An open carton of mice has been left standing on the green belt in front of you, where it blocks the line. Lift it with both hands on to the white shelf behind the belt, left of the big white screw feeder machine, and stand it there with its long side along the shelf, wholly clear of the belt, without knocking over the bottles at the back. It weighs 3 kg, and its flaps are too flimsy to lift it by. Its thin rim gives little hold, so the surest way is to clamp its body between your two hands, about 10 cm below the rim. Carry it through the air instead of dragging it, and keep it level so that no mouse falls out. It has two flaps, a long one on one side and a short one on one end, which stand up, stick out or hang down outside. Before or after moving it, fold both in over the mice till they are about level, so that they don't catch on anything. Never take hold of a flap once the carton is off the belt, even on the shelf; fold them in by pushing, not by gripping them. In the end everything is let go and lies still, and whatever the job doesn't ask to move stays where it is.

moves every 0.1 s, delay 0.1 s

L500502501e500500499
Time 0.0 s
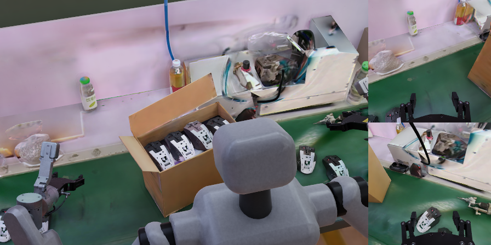C550 R624795503452559565581501559071e650798396 L417800453514558580599498485070e444801343

L501509503499501503500e500499498
L502518505498502505500e500497496
L504527507497503507500e501496493
L508534508496504509500e501495491
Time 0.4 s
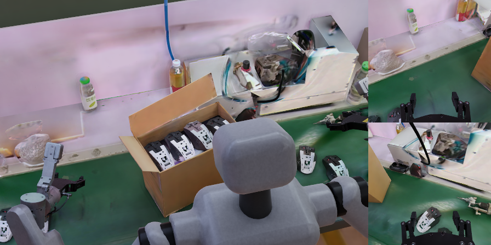C550 R624795503452559565581501559071e650798396 L416804455511560579599504484070e444801342

L512540509496505510500e501493489
L517544510498507511500e501492488
L524547509499508511500e501491486
L531548507500508509500e501489486
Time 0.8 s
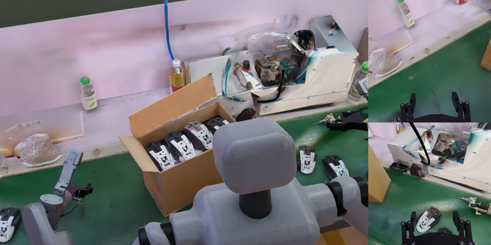C550 R624795503452559565581501559071e650798396 L420820460506563577595519477070e445798338

L538547505502508507500e501488486
L545545502504507504500e501487485
L552542497505507501500e501486485
L556538490506506498500e501486486
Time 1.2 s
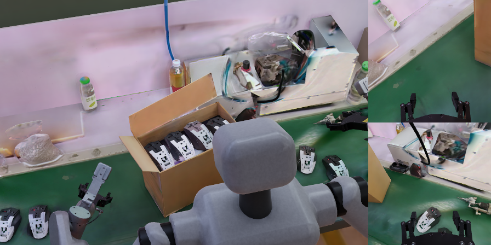C550 R624795503452559565581501559071e650798396 L435837463507559580590530470070e445793332

L558532485507503495500e501485486
L558527479506501493500e501484486
L556521474506499491500e501484487
L550515471506496489500e501484488
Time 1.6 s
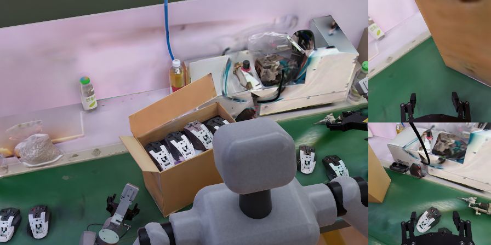C550 R624795503452559565581501559071e650798396 L456847459512548587591529472070e446788327

L544511468504494487500e501484489
L538508466503493487500e501485490
L530505466502492488500e500486491
L523504468500491489500e500487493
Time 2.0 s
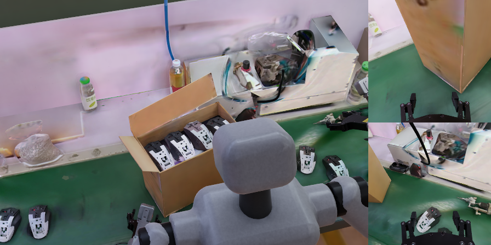C550 R624795503452559565581501559071e650798396 L472850448509538592597515484070e447782323

L518503471499491490500e500489494
L514502475499493491500e500491496
L509502481499495493500e500493497
L505501489499497496500e500496498
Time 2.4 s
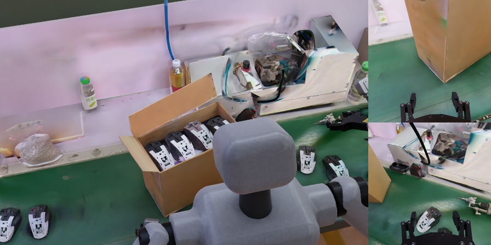C550 R624795503452559565581501559071e650798396 L478851437503537593600503496070e447778320

L503500495e500498500
hold
hold
hold
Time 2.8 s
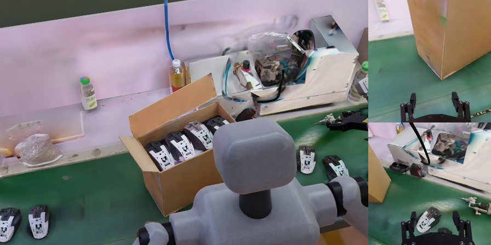C550 R624795503452559565581501559071e649799396 L479851436502537593600500497070e447777320

hold
R498500501e500500501
R494500503500499501500e500501504
R486499507501496503500e499502508
R479497511501495504500e498503513
R473496514502494505500e498504518
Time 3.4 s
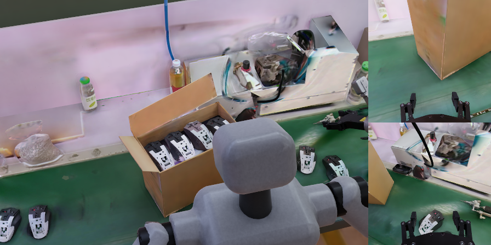C550 R620795505448557564579504561071e649799398 L479851435502537593600500497070e447777320

R466494517502492506500e497504522
R461493518502491507500e497503526
R455490519503490507500e497502529
R451488519503489506500e496501532
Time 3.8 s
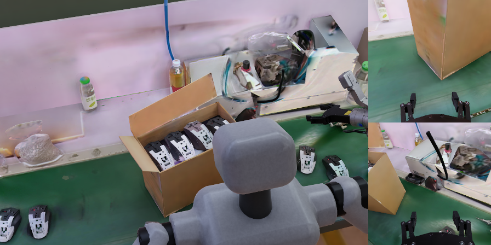C550 R605794511436551558571510570071e647801407 L479851435502537593600500497070e447777320

R448487518502488506500e496498535
R445484517502487505500e496496537
R444484515502487504500e495493538
R443482513503488504500e495491538
